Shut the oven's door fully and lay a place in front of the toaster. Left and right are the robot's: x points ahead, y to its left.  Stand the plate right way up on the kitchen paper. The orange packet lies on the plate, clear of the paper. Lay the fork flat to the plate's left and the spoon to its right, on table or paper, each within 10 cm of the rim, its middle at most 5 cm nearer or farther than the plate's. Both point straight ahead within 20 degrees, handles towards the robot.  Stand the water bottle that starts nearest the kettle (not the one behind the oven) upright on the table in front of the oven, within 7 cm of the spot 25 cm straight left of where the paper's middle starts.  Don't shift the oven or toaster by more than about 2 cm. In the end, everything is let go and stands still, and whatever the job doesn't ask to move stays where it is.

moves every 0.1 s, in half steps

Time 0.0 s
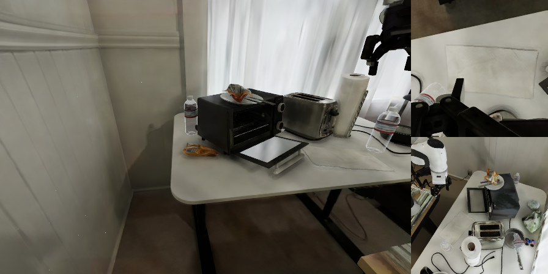C527 R630519382515599492401515507089e664428278

R495526511503504514460
R491552522507506530460
R488576530511510542460
R492586532511510547460
R490588531511510550460
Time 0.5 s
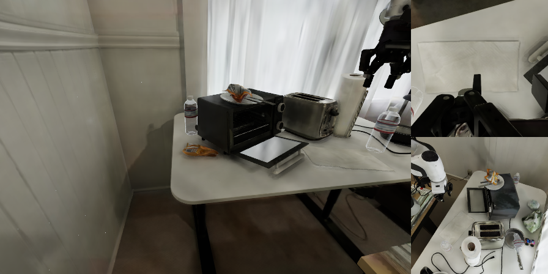C527 R628528387498600497401498512057e666427279

R485588531513510551460
R483586532513510551460
R482586533514510549463
R483586534513508548473
R484586537513508548483
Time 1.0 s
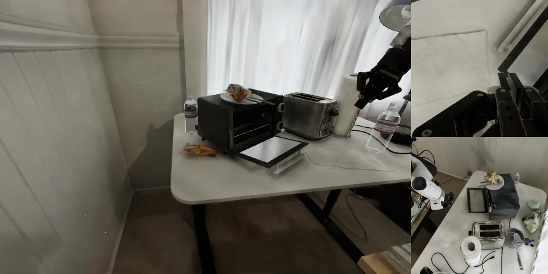C527 R625544392465594506408465517008e671426287

R487588539514510546493
R491590544514510546500
R493594545514510542500
R494596551513510539500
R497570550512506526500
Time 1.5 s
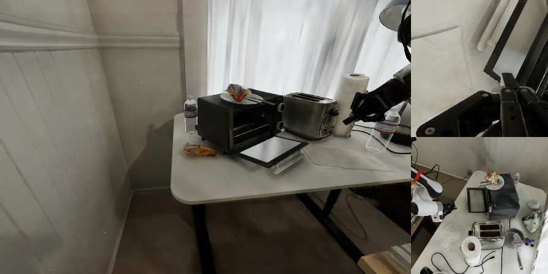C527 R622561397436575517428434521001e671425310

R489570552510504522500
R478572554510504525500
R473576551510504525500
R483564542508502517500
R487560536505500508500
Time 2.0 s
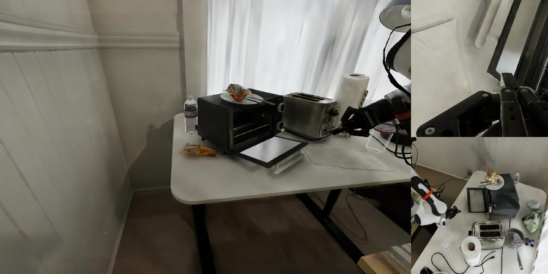C527 R619572401427564522439423520001e660428329

R484550533504500505500
R481540531504500505500
R479536527
R479530522
R481526519
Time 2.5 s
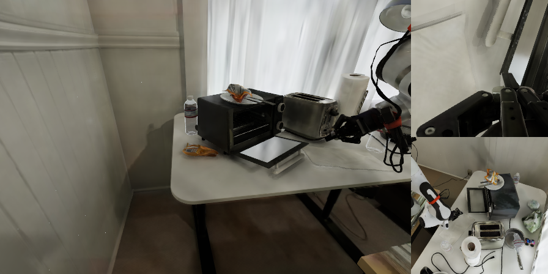C527 R616581404426563522440422520001e653433339

R484522518
R485518517
R485518517
R485516517
R486512515
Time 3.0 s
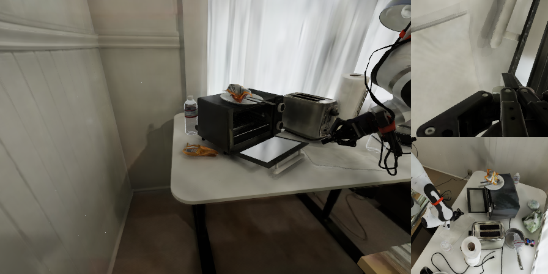C527 R615584405426563522440423520001e650436343

R489508514
R492502514
R493500512505500503500
R493498512505500503500
R494498510
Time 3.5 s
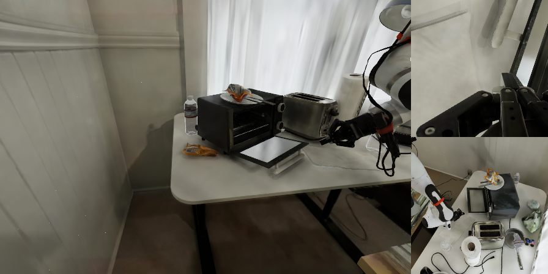C527 R614585406425563523440422519001e649436344

R495498508
R496500507
R498500503
hold
hold
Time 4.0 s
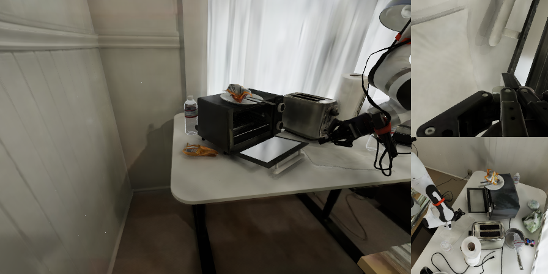C527 R613585407425562523441421518001e649437344

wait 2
R487514506
R473530509
R461546513
R455560515
R457564516
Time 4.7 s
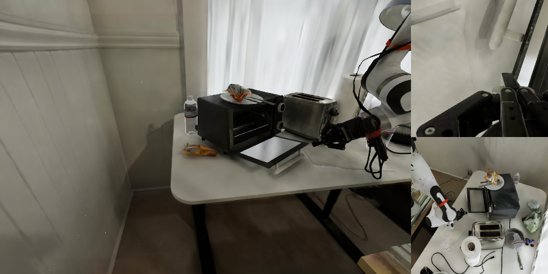C527 R609589408425561525442421518001e645440348

R459562517
R466528517
R471492517
R473446521
R475412525
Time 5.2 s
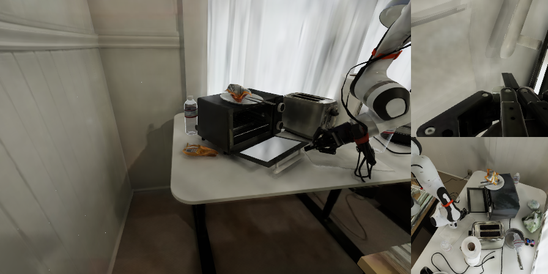C527 R603594410425561523441421518001e641444351

R467378538
R459352547
R451344559
R447348561
R441368564
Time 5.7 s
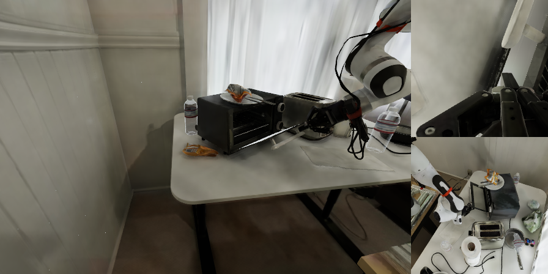C527 R596574420424561524442421517001e646436342

R438386570
R437410571
R440430573497504498500
R448448564498504496500
R456466560496504495500
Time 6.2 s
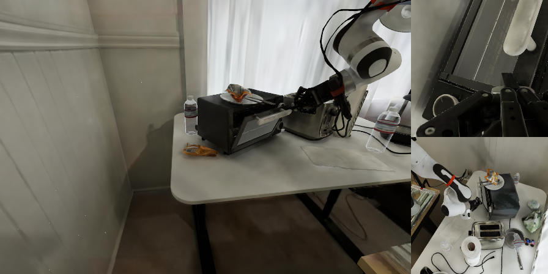C527 R586560431423559524443419517001e646434339

R463482555495504492500
R468492551495504492500
R471498546495502492500
R479500534497502493500
R484502530497502493500
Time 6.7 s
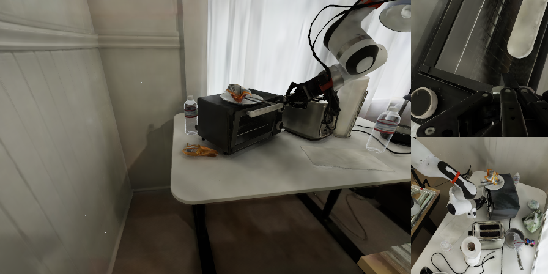C527 R580557439423559524444419517001e643437342

R487502525497504493500
R488502523495504492500
R489502521495504492500
R489502521495502492500
R489502521497502493500
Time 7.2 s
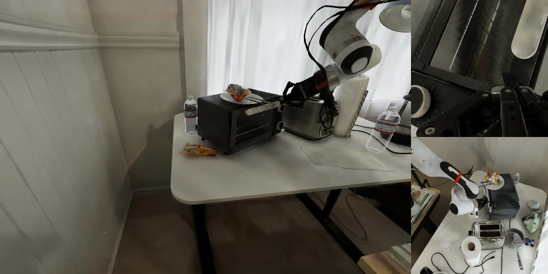C527 R578557442423559524444419517001e642438343

R489502521497502493500
R491502518497504493500
R494502513497504493500
R496502510497504493500
R497500508497504493500
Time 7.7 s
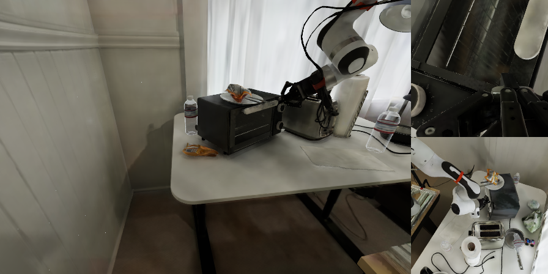C527 R577558444423559524444419517001e641439344

R499500506495504492500
R499500506495504492500
R499500506497502493500
R497498505
R495498508
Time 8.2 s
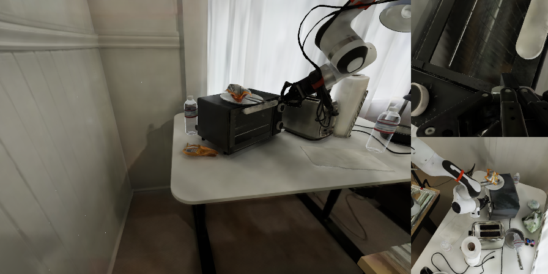C527 R577558444425562524441421519001e641439344

R492496514
R492496514
R492496514
R492496514
R492496514
R492496514
R492496514
R492496514
R492496514
R511478505502498501500
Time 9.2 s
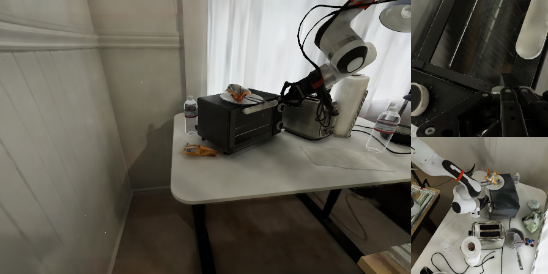C527 R577558444425562523441421519001e641439344

R528458496502496501500
R540430478504482500500
R548404457507468504500
R530402448505458508500
R514412443504454509500
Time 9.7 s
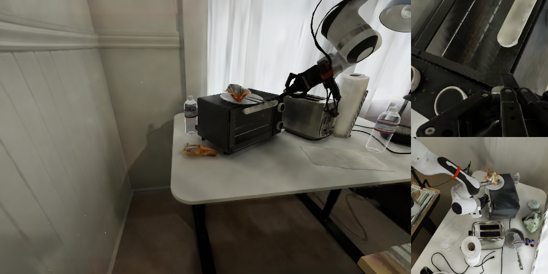C527 R581548443423563515438422506001e645436342

R487440449500450507500
R465464462499450506500
R450482478497452505500
R449496492496456502500
R455508500496462502500
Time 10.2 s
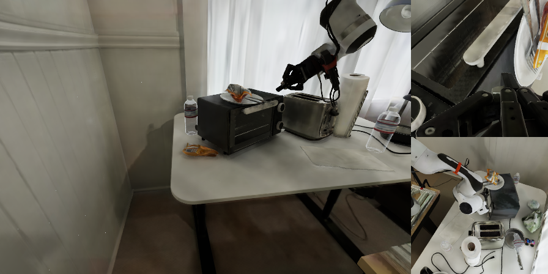C527 R573541438421561494440421488001e645437343

R471510501494472501500
R477508502494476501500
R484504499495478504500
R484498499495480504500
R485496498495482504500
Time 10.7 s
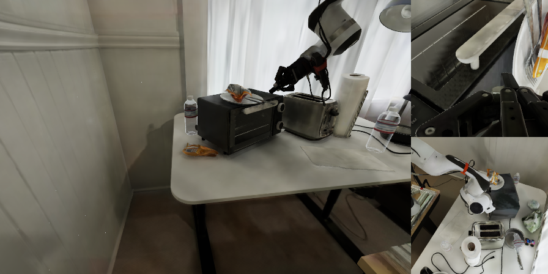C527 R568543439423562484441421481001e641442349

R488496497495482504500
R487496494496482502500
R489496495496482502500
R494494494496484502500
R500494493495488504500
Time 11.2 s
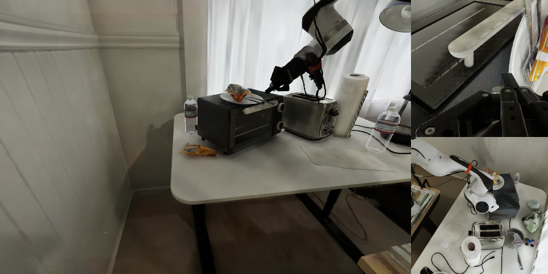C527 R564543440424562479443422476001e639445352

R504494493493492503500
R508494491493494503500
R509492489493494503500
R509490489495494504500
R507492493496496502500
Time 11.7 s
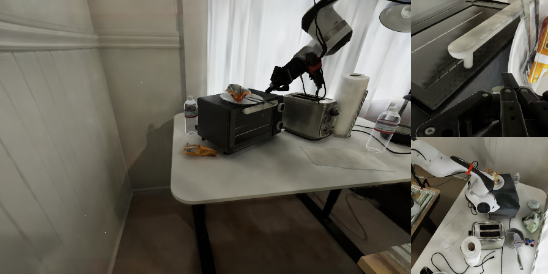C527 R565543440424561476444421476001e639446353

R505494496
R500498496
R498500496
hold
hold
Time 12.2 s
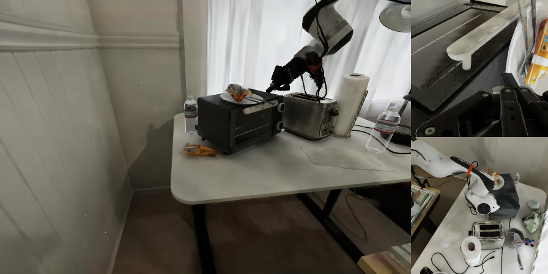C527 R565543439424560475445420476001e640446353

hold
hold
hold
R497504501500500500519
R493508500500500500519
R491510499500500500515
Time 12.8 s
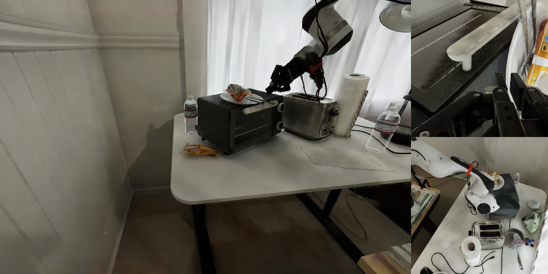C527 R565543439424560474444420477016e640446353

R487514499500500500506
R483514501
R483512504
R481512504
R480512506502502504500
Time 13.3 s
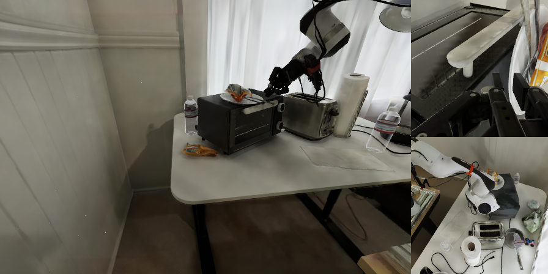C527 R563545438425560473445420477019e639447354

R480512506
R477510507
R476508508502504504500
R476506508504504505500
R476504508503504507500
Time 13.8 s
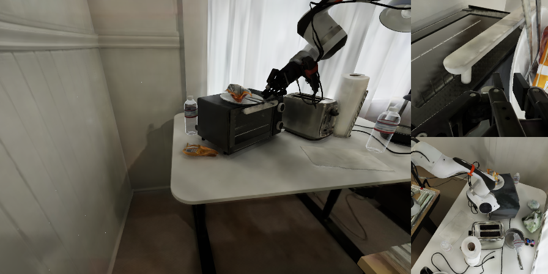C527 R561546436425559471445419477019e638448355

R473504509503506507500
R476504508503506507500
R474504507503504507500
R474504507503504507500
R474504507505504508500
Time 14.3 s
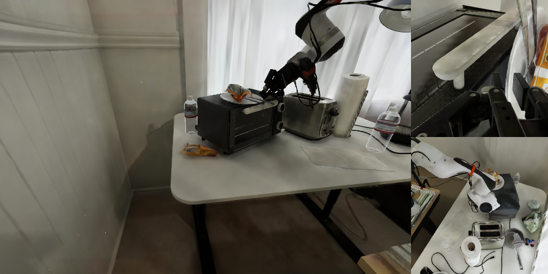C527 R558547435424557471447418478019e638449355

R474504507505504508500
R474504507505504508500
R476504508505504508500
R481504512506504506500
R487504513506504506500
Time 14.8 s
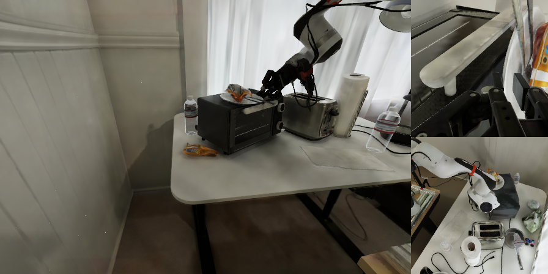C527 R555547434422555470449417480019e637449355

R489504514507504504500
R492502514507504504500
R492502514507504504500
R493502512507504504500
R494504506
